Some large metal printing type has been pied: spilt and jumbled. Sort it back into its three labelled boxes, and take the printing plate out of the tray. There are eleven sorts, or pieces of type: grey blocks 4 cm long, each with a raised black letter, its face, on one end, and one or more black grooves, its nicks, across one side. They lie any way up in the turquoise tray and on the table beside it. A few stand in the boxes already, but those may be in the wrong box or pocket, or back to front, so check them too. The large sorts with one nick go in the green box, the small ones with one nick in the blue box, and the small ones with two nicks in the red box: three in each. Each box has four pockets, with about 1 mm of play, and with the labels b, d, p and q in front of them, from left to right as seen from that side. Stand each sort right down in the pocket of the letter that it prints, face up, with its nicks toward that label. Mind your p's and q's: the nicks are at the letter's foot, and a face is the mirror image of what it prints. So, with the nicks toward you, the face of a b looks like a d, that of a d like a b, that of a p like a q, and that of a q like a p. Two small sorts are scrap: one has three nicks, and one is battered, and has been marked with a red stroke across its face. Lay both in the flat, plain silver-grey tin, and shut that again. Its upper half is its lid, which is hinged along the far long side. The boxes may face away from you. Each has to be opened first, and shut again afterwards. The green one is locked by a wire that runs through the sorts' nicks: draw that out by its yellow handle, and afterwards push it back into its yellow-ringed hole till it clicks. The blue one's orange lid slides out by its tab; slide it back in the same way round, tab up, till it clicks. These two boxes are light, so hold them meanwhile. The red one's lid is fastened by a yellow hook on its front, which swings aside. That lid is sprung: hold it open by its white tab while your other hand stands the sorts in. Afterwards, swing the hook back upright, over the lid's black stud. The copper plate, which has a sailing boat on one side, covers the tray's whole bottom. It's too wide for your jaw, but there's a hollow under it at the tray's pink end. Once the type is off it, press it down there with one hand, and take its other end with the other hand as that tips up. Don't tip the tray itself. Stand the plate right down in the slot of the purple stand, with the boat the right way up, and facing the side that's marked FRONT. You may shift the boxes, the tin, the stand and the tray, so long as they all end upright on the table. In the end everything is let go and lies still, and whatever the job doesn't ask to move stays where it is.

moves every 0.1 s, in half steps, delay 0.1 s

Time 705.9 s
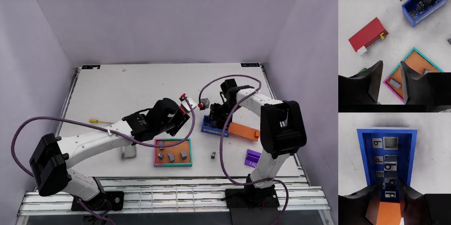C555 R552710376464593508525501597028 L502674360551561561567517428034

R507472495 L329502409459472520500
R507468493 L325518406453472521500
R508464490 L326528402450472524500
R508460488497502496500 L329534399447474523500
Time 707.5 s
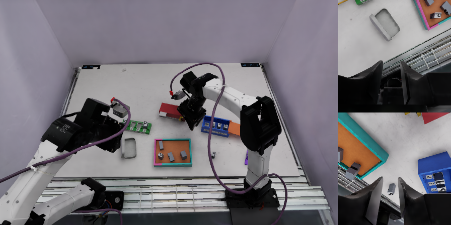C555 R516697365478598497571518568028 L446668334524586545588500452034

R369512444491596455500 L497502493
R375514455501582463500 L497502496
R383516466506568470500
R436524476507550474500
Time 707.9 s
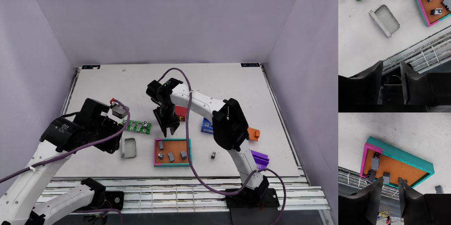C555 R489700358489599496592512536028 L445668333524587544588500452034

R479528486506534476500
R519522494504522477500
R527512503506514480500
R528508507507508484500
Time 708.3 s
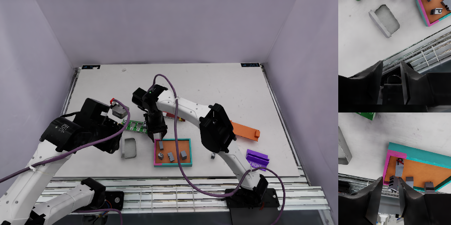C555 R480703353494600497597507522028 L445668333524587543588500452034

R526504509508504486500
R526504509508502486500
R526504507508500486500
R524504506508500486500
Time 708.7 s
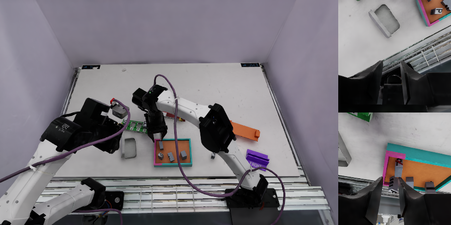C555 R481703354495600498598505519028 L445668333524587543588500452034

R521504504504500489500
R515502503502500491500
R510502500
R504502499
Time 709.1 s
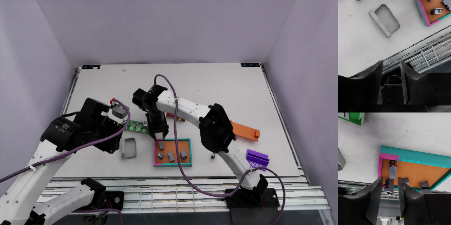C555 R483703355500600501598500519028 L445668333524587543588500452034

hold
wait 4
R494512501501500504500
R493522503
R493524503
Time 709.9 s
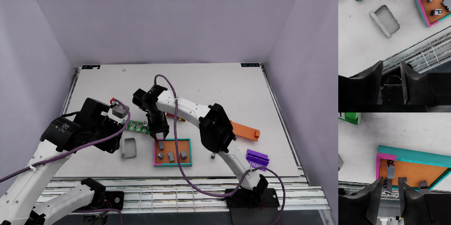C555 R484704355501600501598499519028 L445668333524587544588500453034

R493522503
R491522504
R494526501
R496524501
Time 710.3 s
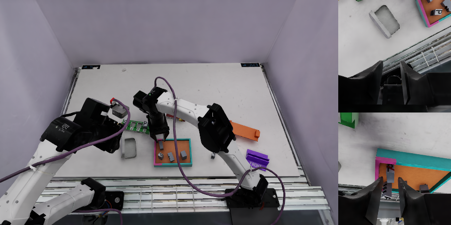C555 R484707355501600500598499519028 L445668333524587544588500453034

R496522501
R496520501501500504500
R494514501
R492506502
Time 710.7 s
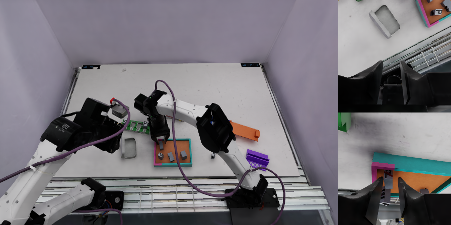C555 R485710354502600500598498519028 L445668333524587544588500453034

R492504502
R494502501
R494500501
R494500501
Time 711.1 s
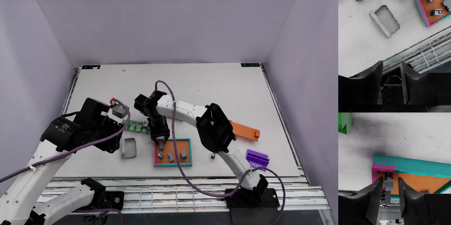C555 R485711354502600500598498519028 L445668333524587544588500453034

R494498501
R494498501
R496496501
R496494501
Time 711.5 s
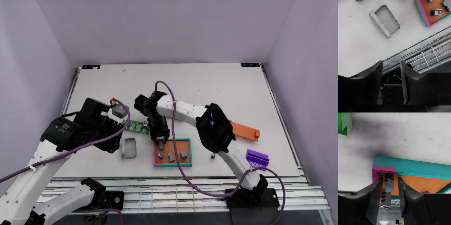C555 R484712355501600500598499519028 L445668333524587544588500453034

R498494498
R498492498
R498492498
R500492500
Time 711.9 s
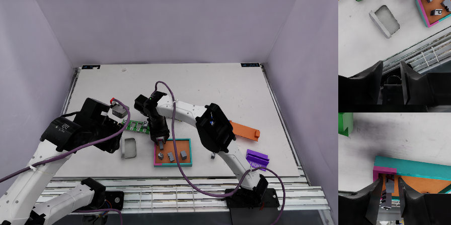C555 R484712355501600500598499519028 L445668333524587544588500453034

R500494500
R500494500
R500494500
R498492500
R498492502
R498492500
R500492502
R498494500
R500496502
hold
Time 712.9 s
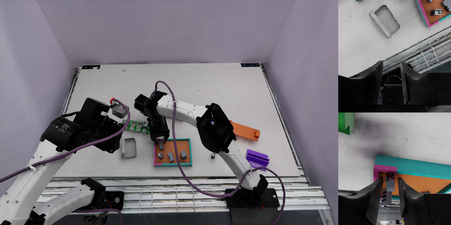C555 R484711354500600500598500519028 L445668333524587544588500453034

hold
hold
R500502500500500498472 L503482506505510503500
R500502500500500498472 L507464513511520506500
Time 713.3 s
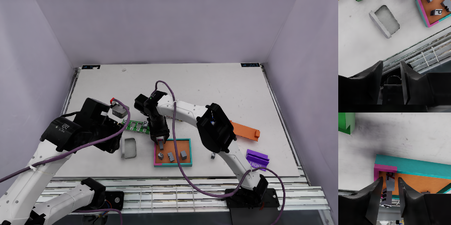C555 R484711355500600500598500519023 L446668333524587544588500453034

R505500495497500496482 L517466515529550513500
R511500494497500494486 L525480513541574523500
R504474487494496499486 L540504506555600532500
R499448482491492504486 L551516508566614536500
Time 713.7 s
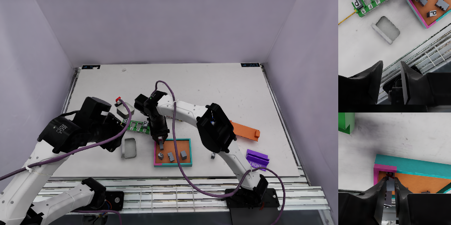C555 R484711354500600500598500519015 L449664334530582548575510435034

R480410480482482524490 L557524511577620538500
R463380479476472543490 L562520514585622538500
R450360465474458564490 L568516515595620536500
R446346453474448576490 L572510512600620533500
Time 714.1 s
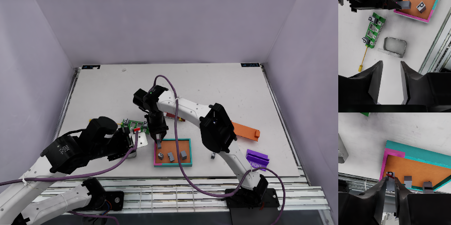C555 R481701352490599493596511525015 L457669332548573550524544413034

R454374454479450571490 L574508512605612528500
R458402461486456564490 L573502510609606524500
R470456473490468543490 L570514515595586518500
R483498485493480526490 L568524515580572515500
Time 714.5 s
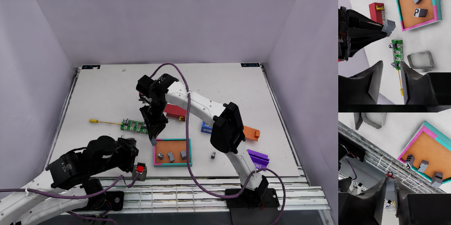C555 R476683346464591480582541540015 L465674332565558550475578442034

R491516494495488515490 L560528517551548512500
R491516498496492511490 L554526514530532508500
R489502504498494511490 L539506511518520500500
R487494507500496512490 L528502507510514498500
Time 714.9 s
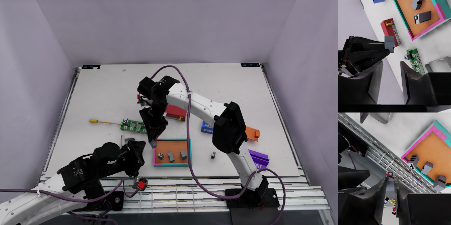C555 R475685344462589475578546543015 L472680334571552547458585469034

R491494506500496510490 L516502501506510497500
R491494506500496510490 L512500500504508497500
R493496503500496508490 L508502498504506497500
R494496503 L506506499
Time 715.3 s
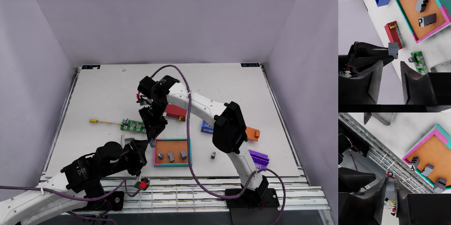C555 R474684345459588475576548544015 L474679335573550546458586472034

R496498499 L504508499
L502506500
hold
hold
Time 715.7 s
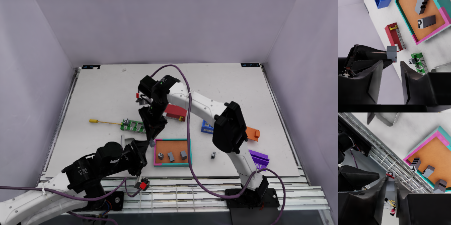C555 R474684345458587474574550545015 L474680335574550545457587474034

hold
hold
hold
L510502510500498498500
L521502522501498496500
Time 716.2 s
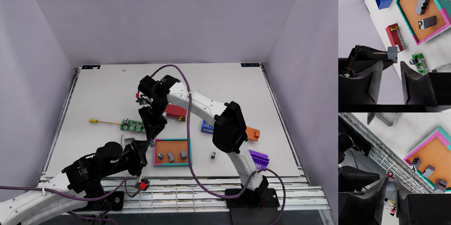C555 R474684345458587474574550545015 L475680335574549545458587474034

L527514523500498498500
L529528521496498503500
L522518510
L513504506
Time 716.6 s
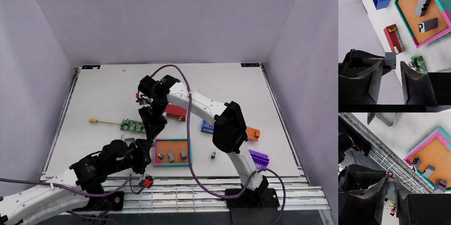C555 R474684345458587474574550545015 L478684338573552545456586473034

L507492505
L504490501
L502494502
hold
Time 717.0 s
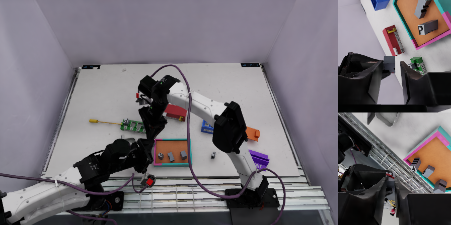C555 R474684345458587474574550545015 L479684339573552545456586473034

L500498500500500498465
L500498500500500498465
L500500500500500498477
L500502498498498500482
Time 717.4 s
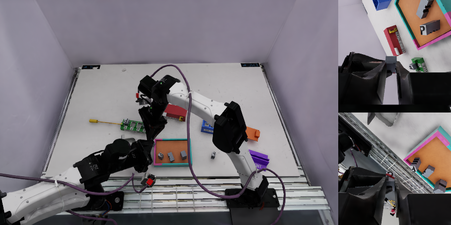C555 R474684345457587474574550545015 L479684339573551545457586473018

L500502498498500500482
L498502498498498500482
hold
hold
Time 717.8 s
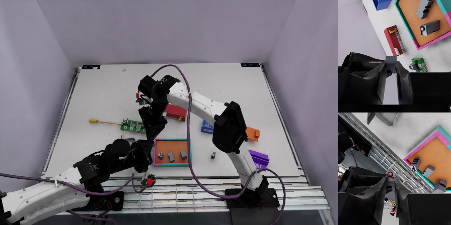C555 R474684345458587474574550545015 L479684339574550545457586473018

hold
hold
R500502502502502500517
R500502502502500500517
R500502502502500500517
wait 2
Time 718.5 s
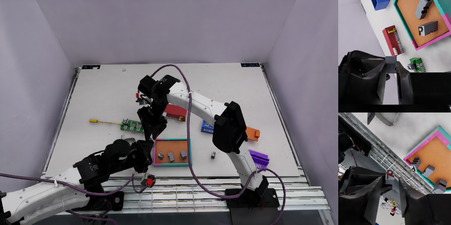C555 R474684345458587474574550545031 L479684338573551545457586471019

L502496502
L502496502
R504502497500500498500 L498506498499502504490
R505502495 L493518495495502507490
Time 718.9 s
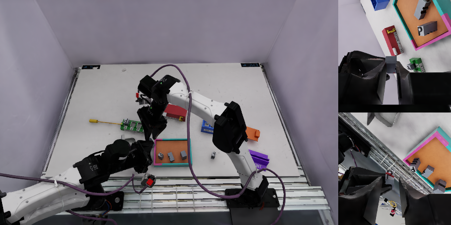C555 R474684345458587475574549545031 L479685338573552545457586471018

R516492497 L476510492489494506490
R524482499501498496500 L457500490482486503490
R555460499507500495500 L452516493460468512490
R586438500513500493500 L449528500437454522490
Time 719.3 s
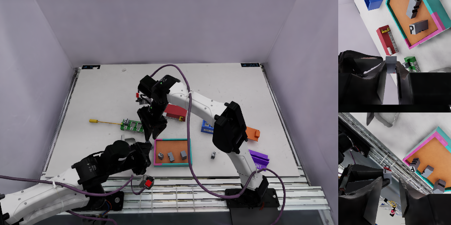C555 R474684345458587475575549545031 L475687337570556544455583466018

R615408502522502496500 L453538511420436530490
R633394501528502497500 L446558517408422538490
R626408496526502497500 L438562516408410542490
R613432492521500494500 L435556513413404544490
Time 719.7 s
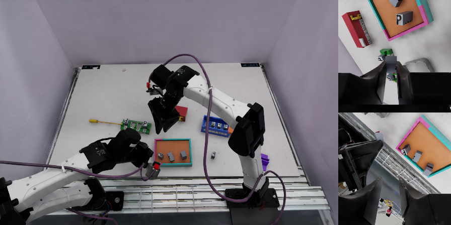C555 R488669347456589487575545549031 L470692339548580535459556428018

R584468492513500491500 L445548519423402544490
R562492494506498489500 L449548522427402545490
R540510494500498490500 L451556522441416540490
R527516495496498491500 L453560519452430536490
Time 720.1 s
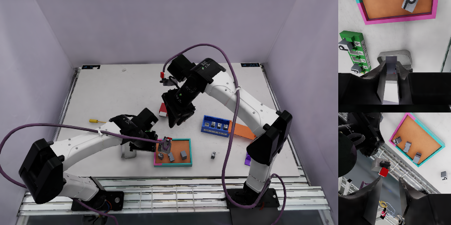C555 R498659347454589497575540552031 L465701346516597516491518402018

R521516494497498493500 L453552499466454525490
R517512493497498493500 L457540486477474517490
R517512493497498493500 L470518483487486509490
R515510493497498494500 L478506484491494506490
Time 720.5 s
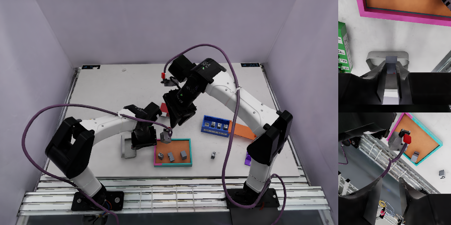C555 R499660347456590497576539552031 L460710348503600503513503401019

R515510493497498494500 L480504483491496506490
R511506494 L482504483493496505490
R506502497 L483504485493496505490
L483504485493496505490
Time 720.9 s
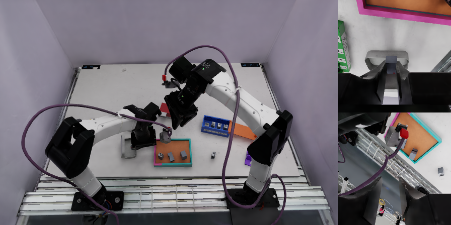C555 R501661346458591496577538552031 L459710348502600503514503401019

L485502487493498505490
L487502488495498505490
L490502492
L495502493
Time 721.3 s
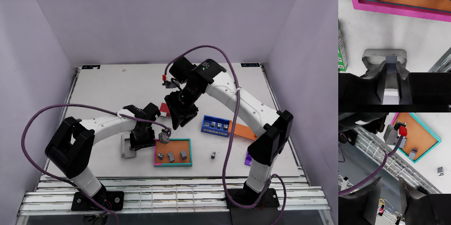C555 R501661346458591496576538552031 L458710347501600501515501401019

L498500498
hold
hold
hold
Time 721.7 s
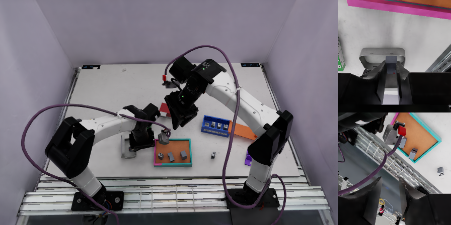C555 R501661346458591496576538552031 L457710346500600500516500401019

hold
L497502505502502498490
L494506509505504495490
L481516508503502495490
L474524505503502495490
L481524508505504495490
L490522510507506495490
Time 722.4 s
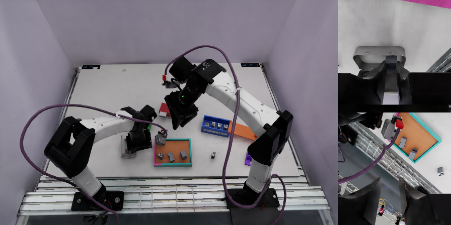C555 R501661346458591496576538552031 L453714345498600497518498402019

L500516512509508492490
L505512513507506493490
L507506513507506493490
L509500515507506495490
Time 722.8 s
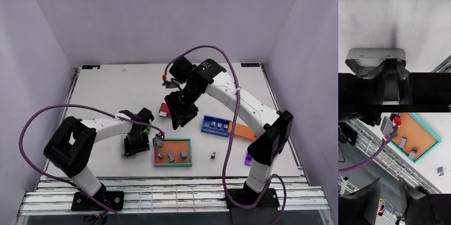C555 R501661346458591496576538552031 L451717344498600497518498402019

L509498513505506495490
L508498511505506495490
L508498509505506495514
L508498509505506495506
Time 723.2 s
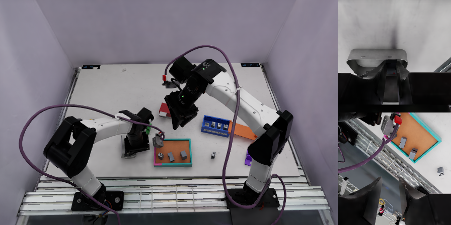C555 R501661346458591496576538552031 L451717345499600498518498402019

L505498507503506495506
L505496507503504495500
L505496503
L504496501
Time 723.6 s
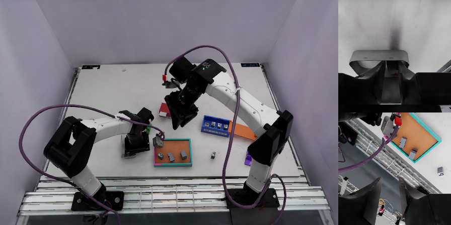C555 R501661346458591496576538552031 L451717345499600499516499401025

L502496500
hold
L499500496498498500500
L502492498
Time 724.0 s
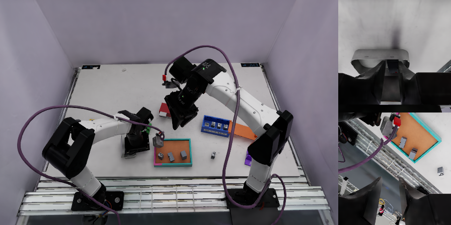C555 R501661346458591496576538552031 L452717346500600500515500401025

L506482501500500500500
L506480499
L506478497498500500500
R504500497498500498500 L506474497
R507502493495500497500 L505474493496498503500
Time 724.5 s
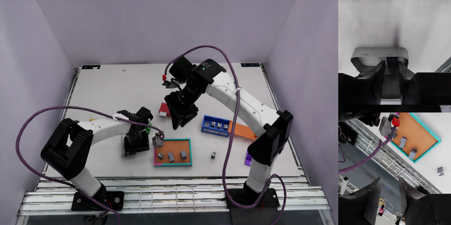C555 R501661346458591496576538552031 L451716345501600500515500401025

R490484510509498502500 L506462491493496505500
R473468528520496508500 L508450486491494506500
R452478538544492516500 L507418497495486505500
R436494547565488522500 L504392501498478502500
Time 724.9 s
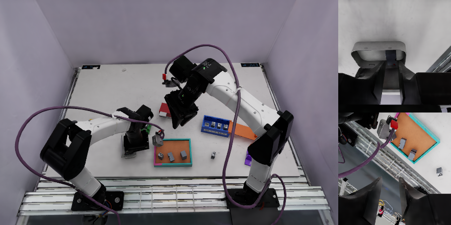C555 R501660348457590499576537553031 L451712345499600498516498401025

R417542524583480527500 L484368511504464499500
R405564504596476532500 L467358519509452496500
R396578492602476543500 L454376525511450494500
R391576493602478551500 L455398531513452491500
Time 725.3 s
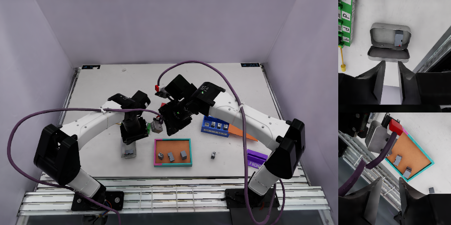C555 R495672344451585519567523571031 L451693350503600504529503404025

R405588492585482549500 L466462513504464497500
R422602487569484541500 L473514497496474501500
R440572495551490533500 L485538487493484503500
R449528510536496528500 L491544485493488503500
